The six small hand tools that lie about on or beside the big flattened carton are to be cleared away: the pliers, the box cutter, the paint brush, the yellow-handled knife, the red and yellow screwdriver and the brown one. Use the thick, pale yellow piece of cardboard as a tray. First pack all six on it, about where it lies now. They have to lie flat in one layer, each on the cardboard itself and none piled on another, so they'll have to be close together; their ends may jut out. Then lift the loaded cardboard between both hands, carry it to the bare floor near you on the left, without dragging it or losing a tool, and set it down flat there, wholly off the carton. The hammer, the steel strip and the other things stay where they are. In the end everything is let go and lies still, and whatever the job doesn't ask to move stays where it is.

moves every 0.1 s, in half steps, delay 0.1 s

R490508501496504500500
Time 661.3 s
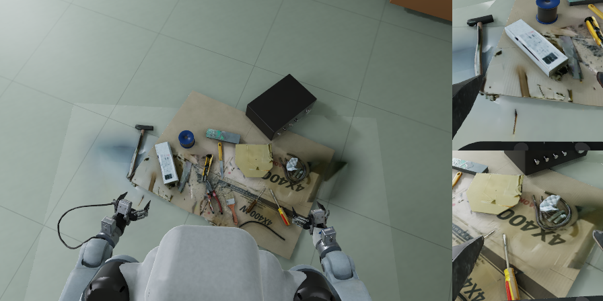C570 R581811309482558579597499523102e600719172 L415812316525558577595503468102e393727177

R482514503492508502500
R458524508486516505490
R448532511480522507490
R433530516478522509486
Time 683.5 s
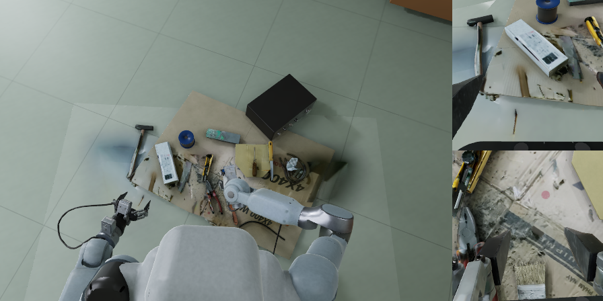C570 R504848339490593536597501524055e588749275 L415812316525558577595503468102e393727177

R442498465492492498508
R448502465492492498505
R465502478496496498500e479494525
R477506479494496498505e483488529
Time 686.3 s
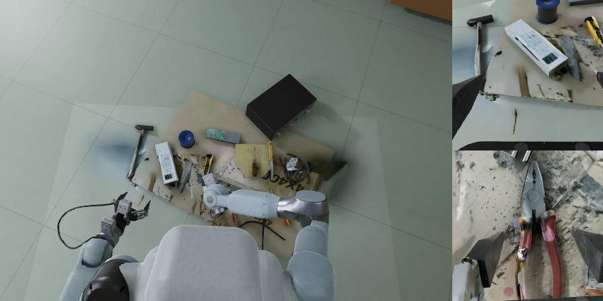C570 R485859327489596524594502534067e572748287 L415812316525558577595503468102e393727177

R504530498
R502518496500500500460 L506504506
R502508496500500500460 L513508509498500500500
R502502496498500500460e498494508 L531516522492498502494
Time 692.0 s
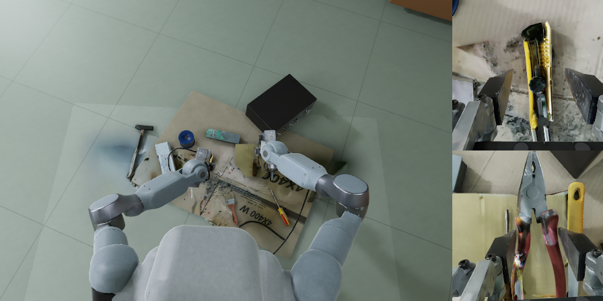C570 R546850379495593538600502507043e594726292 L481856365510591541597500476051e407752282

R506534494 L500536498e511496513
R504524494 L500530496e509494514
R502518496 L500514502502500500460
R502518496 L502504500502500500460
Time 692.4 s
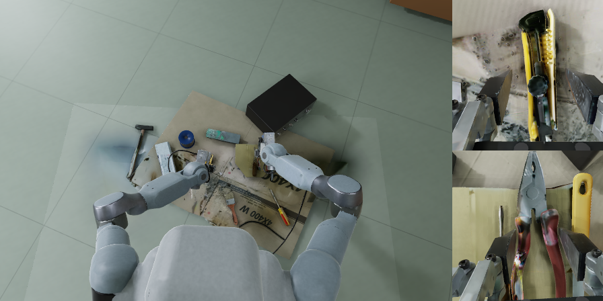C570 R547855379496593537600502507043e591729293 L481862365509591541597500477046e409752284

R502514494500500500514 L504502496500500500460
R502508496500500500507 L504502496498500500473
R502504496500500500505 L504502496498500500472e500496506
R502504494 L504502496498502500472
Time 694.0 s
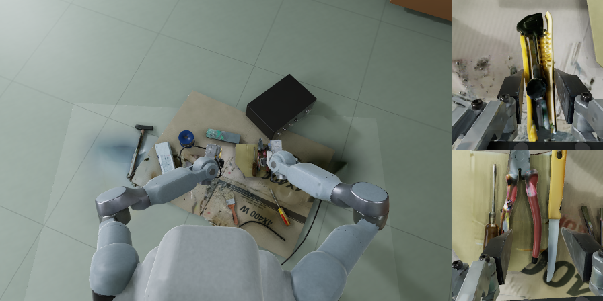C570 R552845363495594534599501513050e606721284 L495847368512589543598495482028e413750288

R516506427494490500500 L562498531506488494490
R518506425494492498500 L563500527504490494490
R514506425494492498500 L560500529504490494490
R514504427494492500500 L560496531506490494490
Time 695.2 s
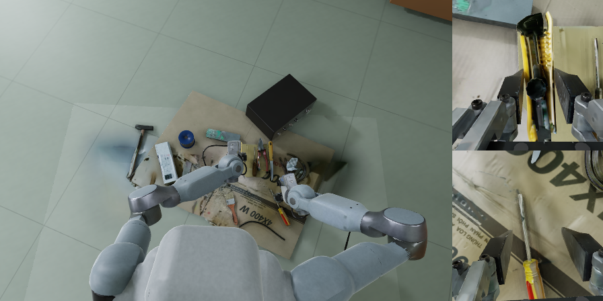C570 R565847322492597524595501530050e623711265 L519847376515586549599486494028e436754291

R516504427494490498500 L496496506e495488514
R514504431494492500500 L496498504
R510502453496496500500
R508506462496494500500
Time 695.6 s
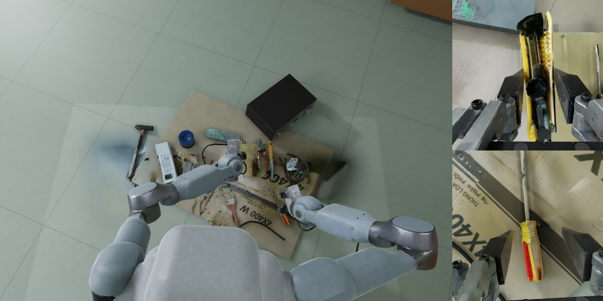C570 R569847310491598520594501535050e626708259 L519847377514586550599487495028e435752293

R506508464496492500500
R510510461494494498500
R506508468496494500500
R503510480 Le495490512
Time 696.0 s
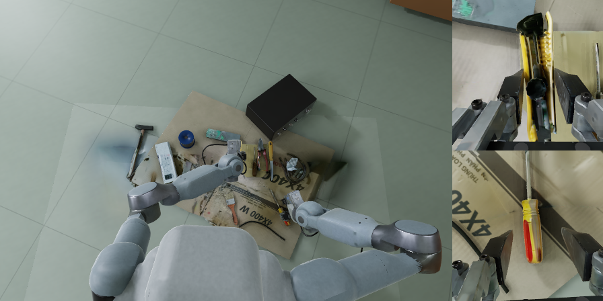C570 R570849304491598517592502540050e627707257 L519847377514586550599487495028e435752293

R505514484 Le495490512
R501516488498498498500
R499516490e495504514
R500516492
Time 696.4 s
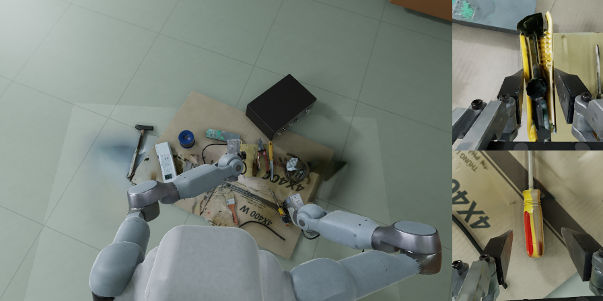C570 R571851301491598516591502541050e627707257 L519847377514586550599487495028e435751294

R506514494498498500500
R502508498
R502504498
hold
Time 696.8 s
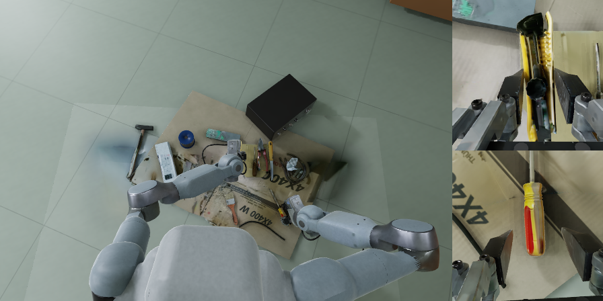C570 R572853300490598515591502542050e626708259 L519847377514586550599487495028e435751294

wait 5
L500516500
L500530502502502500490
L498540500
L496544496
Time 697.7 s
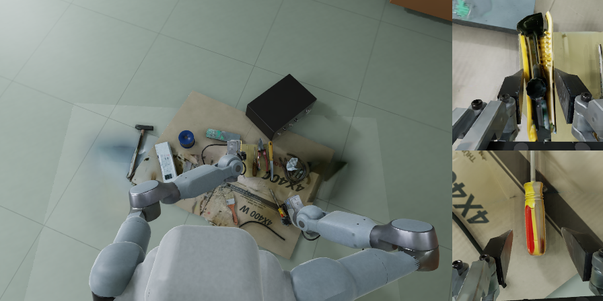C570 R571853299490598515591502542050e626708259 L519850378515585550599486494028e436751294

R498514500 L498532496
R498530498 L498522496
R500540494 L500516498
R504544494 L502514496
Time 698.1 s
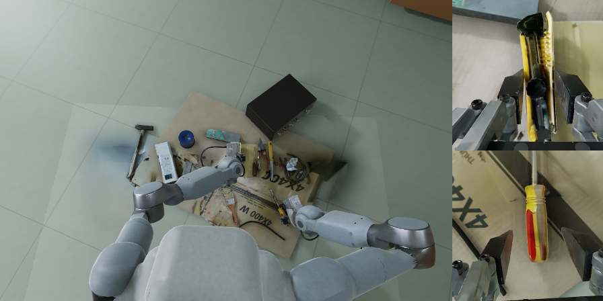C570 R571857300490598516591502542050e625710260 L518855378515585550599486494028e439752293

R504536496 L500510496500500500514
R506528496 L502506496500500500507
R504514496500502498460 L502502498500500500505
R502506496500502498460 L502502496
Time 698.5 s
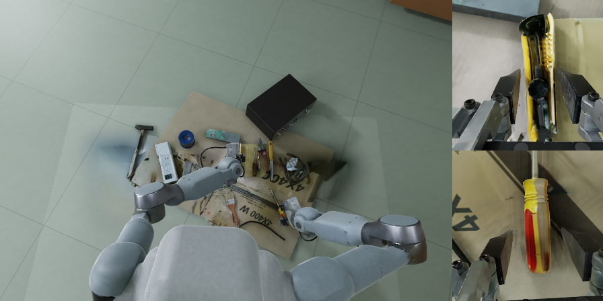C570 R571863300490598516591502542044e623714263 L518857378515585551599486494035e440752293

R500502496498500500462 L502502496
R498500498498500500478 L502502496
R498500498500500500478
R498500498500500500478
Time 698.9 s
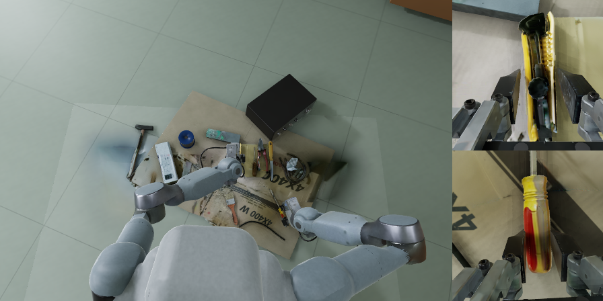C570 R571863300491598515591502542023e623714263 L518857377515585551599486494035e439752293

L500480500
L500460500
L494444502
L486436503500502498500
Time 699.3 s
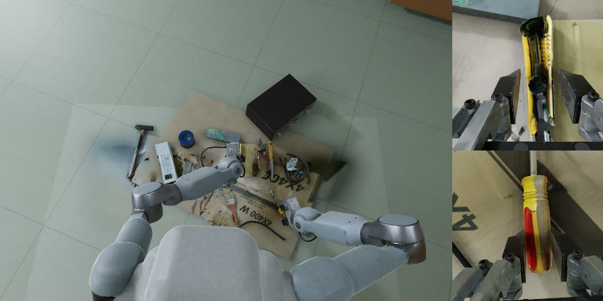C570 R571863300491598515591502542023e623714263 L518853377514585550599487494035e436752293

R500480500 L488458503504518502500
R500462500 L496478502508532506500
R502440508 L492494496508536508495
R499430510 L490496499508536508495
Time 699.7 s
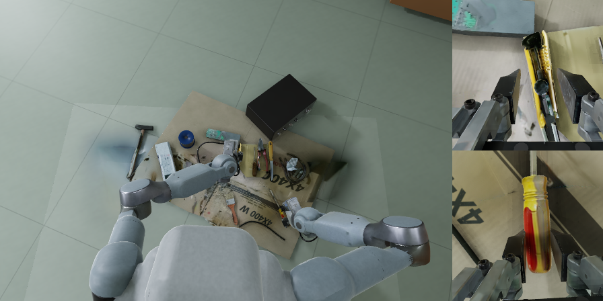C570 R571859298491599514591502542023e624712261 L516846377520584551597490479034e428749296

R483438527502504502490 L488496501508536508494
R468450542502506502490 L488496501508538508500
R459472558504508502490 L486498501508536508495
R453490565506510502490 L482500501509536510500
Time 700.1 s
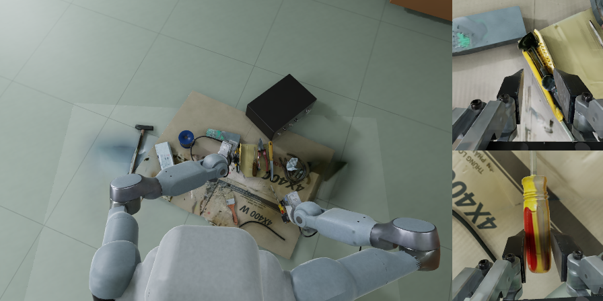C570 R568849303491599515592502539023e626707260 L514845376529582549588496453028e421744299

R455498564504512502490 L484500499509536510495
R457500562504512500490 L480500501508536508500
R459500562504510500490 L480500501508536508500
R455502560502510502490 L476500503509534510500
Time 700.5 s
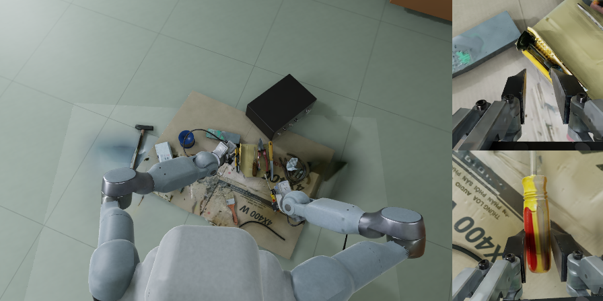C570 R558848314492598517595502532023e621712268 L512845375538581545573504431023e416738302

R461502562502510500490 L476500503509534510495
R459500562504510500490 L476500503508536508495
R459500562504510500490 L474500505508536508494
R459500562504512500490 L474500505509534510500
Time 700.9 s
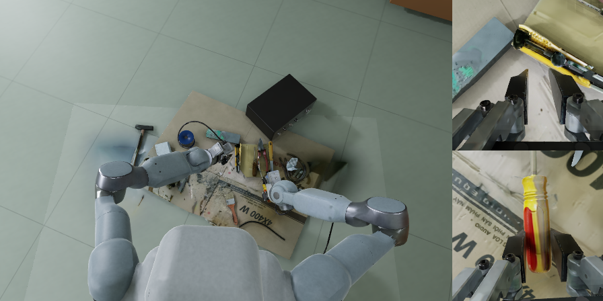C570 R549848325493598519597502525023e615718276 L509845374545580539551512415019e413732305

R459502562504512500490 L474500505509534510495e492482508
R459502562502512500490 L476500505508534508500e494486506
R459502560502510500490 L474502507508532508500
R459500562504510500490 L476500507508534508500
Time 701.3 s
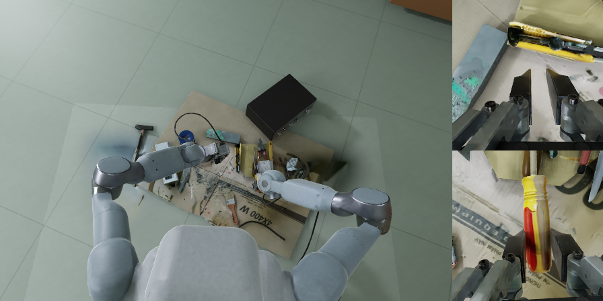C570 R540849337494598520598502518023e607722283 L505846374550581531527520406014e412728308

R461500560504512500490 L478500505508534508495
R465500558504510500490 L478500507508530508495
R478500541502508500490 L484500505506520506500
R486500533502508500490 L488500505504510504500
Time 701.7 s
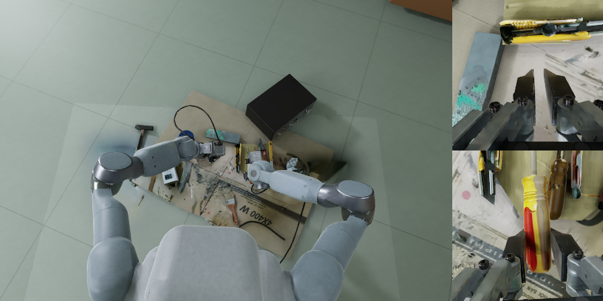C570 R531849347495597522599502512023e598726289 L502846374553581524504526404009e413724310

R486500531502506500490 L494500502502506502500
R483500529e477498521 L496500502500506502500
R489500525500504500490e481496519 L496498504
R493498524 L496498506502502502500
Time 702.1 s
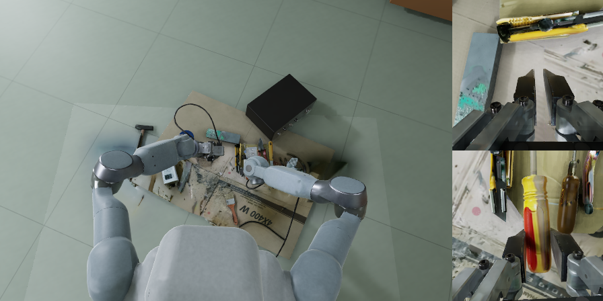C570 R528850351496597523600502509023e594727292 L501846374553582522498527404009e413723311

R495498518502504500490 L496500502
R495496516
R495498516502504500490
R493498518
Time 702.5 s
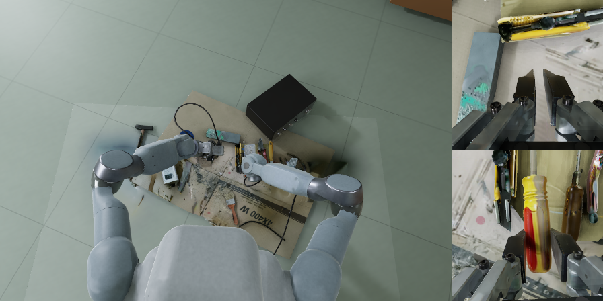C570 R526850354496597523600502508023e591727294 L501846374553582522498528404009e413723311

R493498518
R499498512
R500498508
R502496506
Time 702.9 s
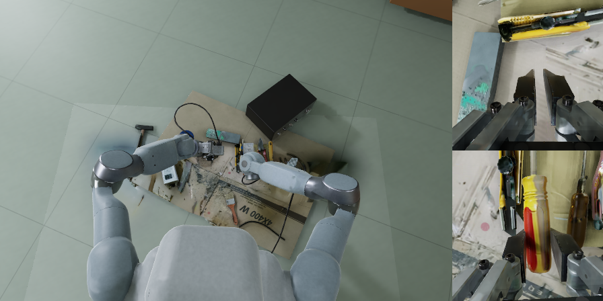C570 R525850356497597523600502507023e590728295 L500846374553582522497528404009e413723311

R502496506
R502496506
R502496506
R502498504
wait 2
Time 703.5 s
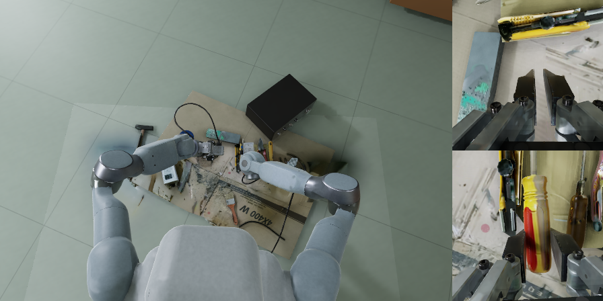C570 R525850356497597524600502507023e589728295 L500846374552582522497528404009e413723311

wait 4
R500516502500502500490
R500530504
R498542496
R500544492
R500534492
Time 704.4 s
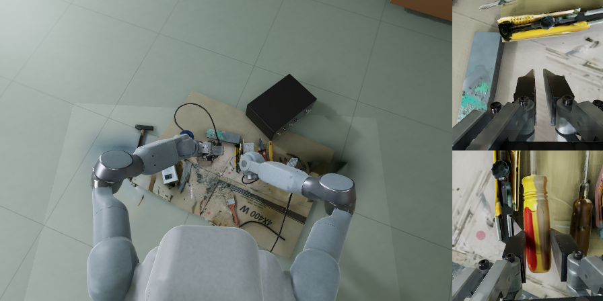C570 R525855357497597524600502505023e587730295 L500846374552582522497528404009e413723311

R500522494
R498518496
R498518494
R498512494500500500514
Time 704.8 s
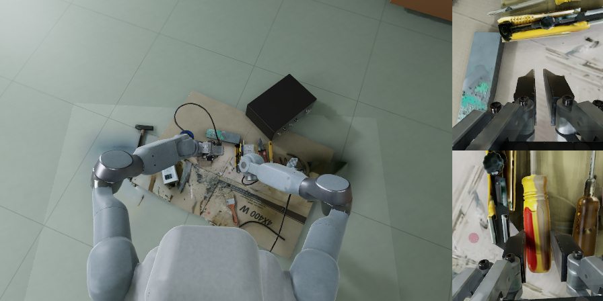C570 R526859357497597524600502505023e585732295 L500846374552582522497528404009e413723311

R496508494500500500507
R496504494500498500505
R496504492
R496504492
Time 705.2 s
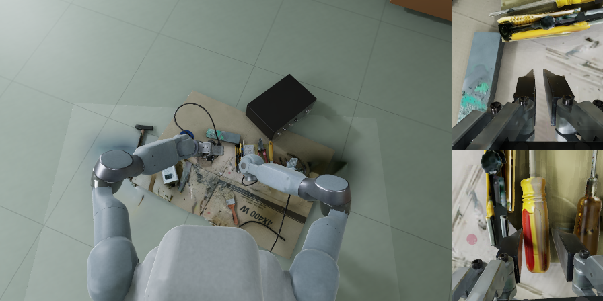C570 R526859358497597524600502505030e585732295 L500846374552582522497528404009e413723311

R498504494
R498486494
R498466496
R498446496
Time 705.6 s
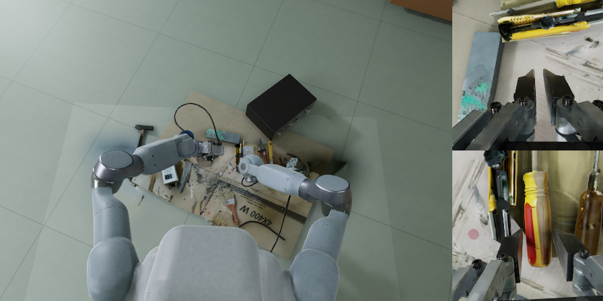C570 R525858356497597524600502506030e586732294 L500846374552582522497528404009e413723311

R494434494
R484452471500496502500
R477470451500492502500
R479490437500492500500
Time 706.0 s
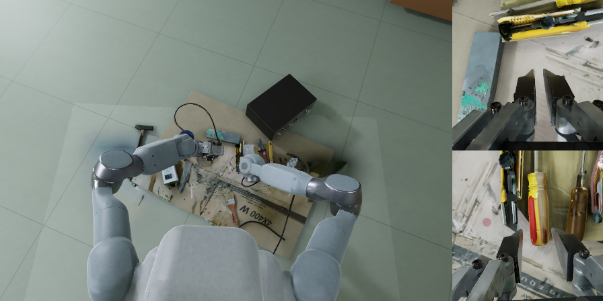C570 R524848352496597524600502507030e591728294 L500846374552582522497528404009e413723311

R478498433500492500500
R478504429500492500505
R480502429500492500505e515520473
R480502429500492500506e515522471
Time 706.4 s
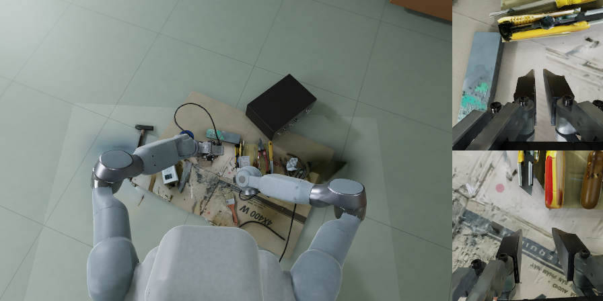C570 R520847340495597525599502512032e594729291 L500846374552582522497528404009e413723311

R478502429500494502500
R476500431500494502500
R480502429498492500500
R480502431500492500500
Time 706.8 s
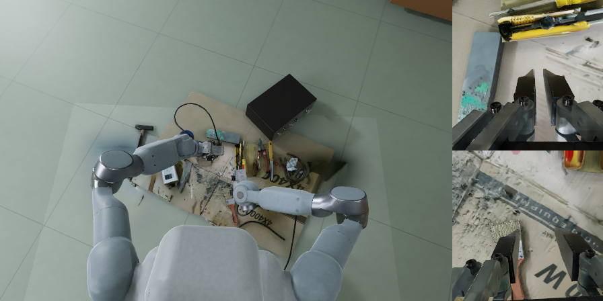C570 R516848327494597525599502517036e597732286 L500846374552582522497528404009e413723311

R483502435500492500500
R488502455e503516480
R492506464500496500506e503518480
R492508468500496500506
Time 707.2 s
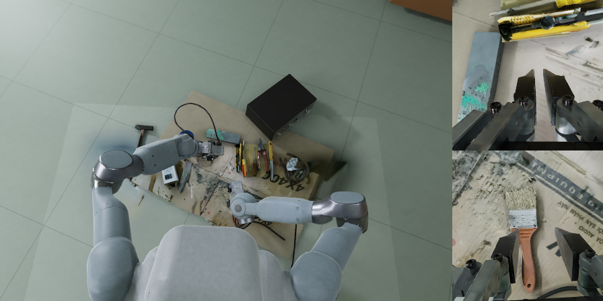C570 R513848316492596525598502521037e597735283 L500846374552582522497528404009e413723311

R492508462498494500505
R493506472
R495504482
R497508490
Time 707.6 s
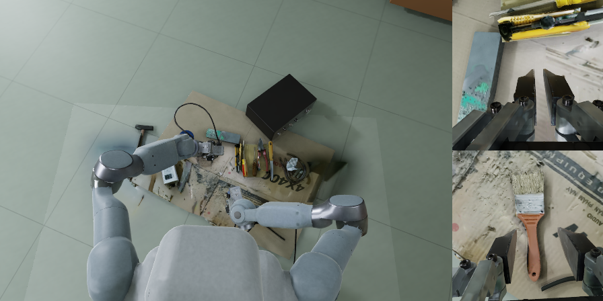C570 R511849311492597525597502524042e597736282 L500846374552582522497528404009e413723311

R498512494
R498514492500498500500
R498514492
R498514492
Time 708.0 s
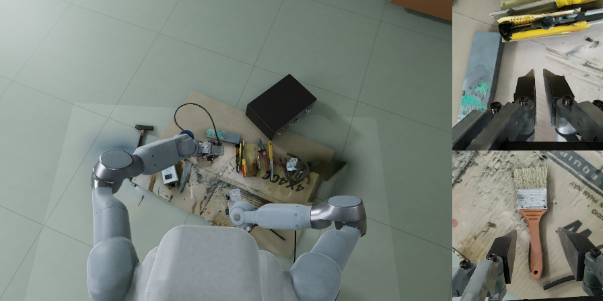C570 R511851310491597525597502525042e596737281 L500846374552582522497528404009e413723311

R498514492
R498510494
R500504498
hold
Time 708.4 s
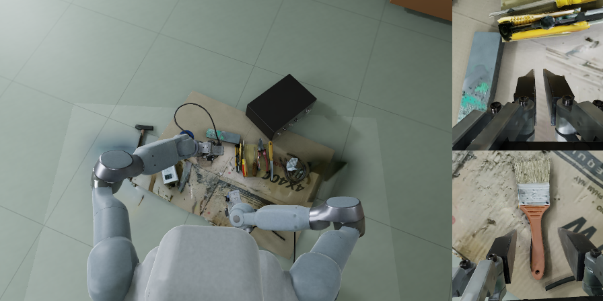C570 R511854309491597524597502525042e596738281 L500846374552582522497528404009e413723311

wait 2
R500516500
R500530498
R502540496
R502542498
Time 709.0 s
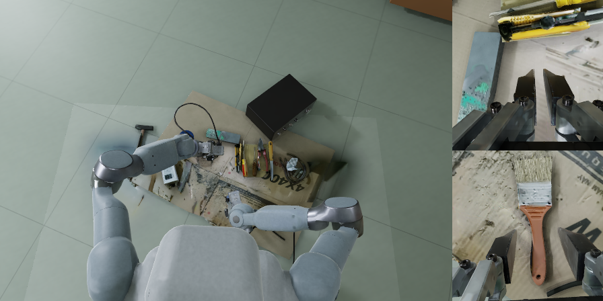C570 R510857309491596525597503525042e594740281 L500846374552582522497528404009e413723311

R502534498
R502526498
R500514498500498500460
R500506500500498500460
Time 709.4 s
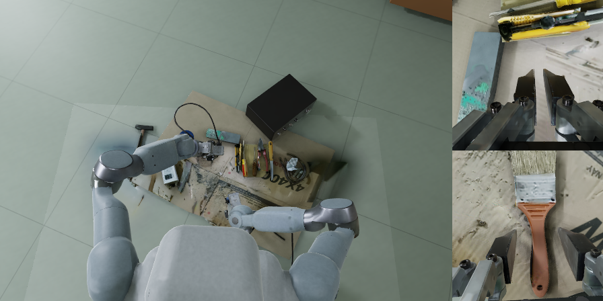C570 R511863308491597525597503525037e592742280 L500846374552582522497528404009e413723311

R500502500500500500470
R500500500500500498483
R500500500500500498483
R500500500500500500483e502506492
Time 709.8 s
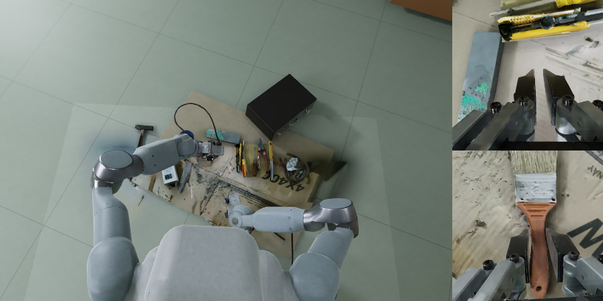C570 R511864308491596525597502525018e592742280 L500846374552582522497528404009e413723311

Re504504492
hold
R502482500
R502464500
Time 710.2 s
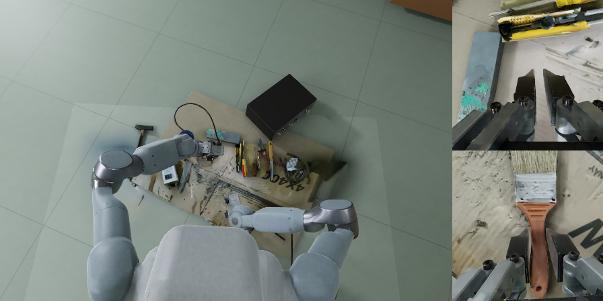C570 R511863308491597525597502525018e593742279 L500846374552582522497528404009e413723311

R498444504
R494432506
R499434524
R504442540e522482497
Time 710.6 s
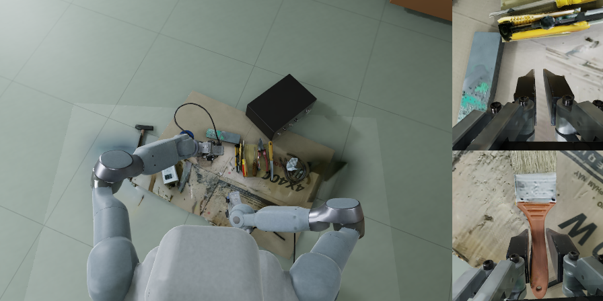C570 R511853308492597524597502525018e596739280 L500846374552582522497528404009e413723311

R513464561504506500490e514490495
R516484567504510502490
R522496571504508500490
R524498575504508500490
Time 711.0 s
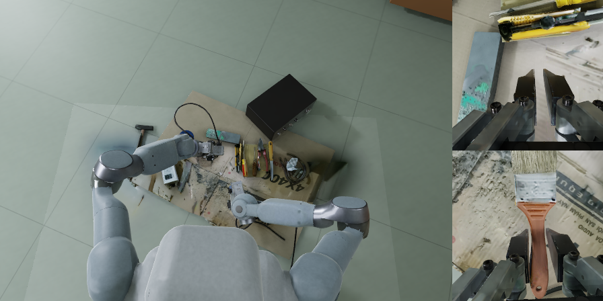C570 R514848318492596525598502522018e598736280 L500846374552582522497528404009e413723311

R522498575504508500490
R520496575504508500490
R518496575504508500490e494504502
R520496575504506500490e494506500
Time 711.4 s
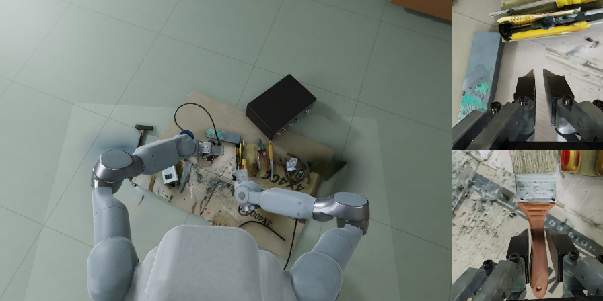C570 R518848331494596527599502517018e598735283 L500846374552582522497528404009e413723311

R518498571504506502490
R522500569504508502490
R522496573504508500490
R522496573502508500490
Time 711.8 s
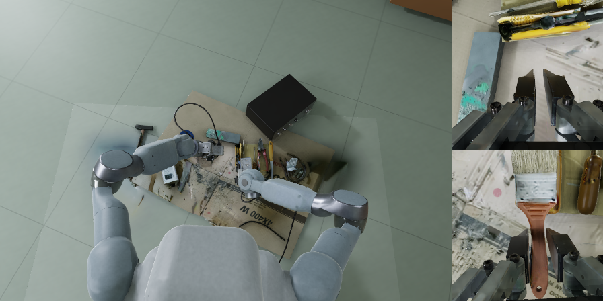C570 R522848345495595529599502512018e596735284 L500846374552582522497528404009e413723311

R520496573502508500490
R522496575504508500490
R520496571504506500490
R519496563504506500490
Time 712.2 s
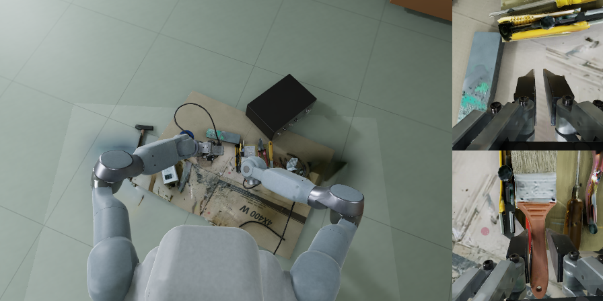C570 R526848358496595531600502507018e593734287 L500846374552582522497528404009e413723311

R514496547
R512498537502504500490
R510498536
R508496532
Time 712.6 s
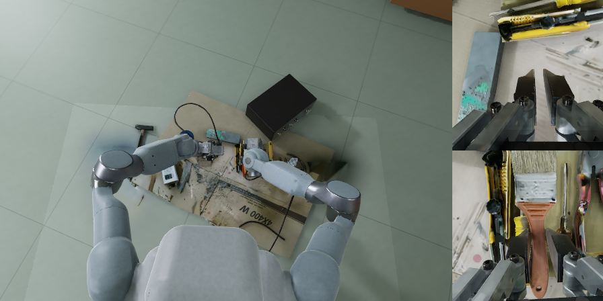C570 R529848366497595532600502504018e590733290 L500846374552582522497528404009e413723311

R507496528502504500490e491486518
R505496524e493486518
R505496520
R505498516
